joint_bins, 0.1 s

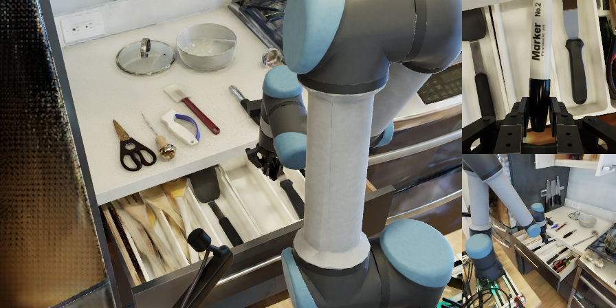R joints -197 -77 140 -164 -91 -5, 440 3 35, 18 -7 -98, -20 -98 3, 19. Camera -374 508 982, 65 -32 -69, -44 -90 0

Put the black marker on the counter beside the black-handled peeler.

128 125 128 131 128 128 0
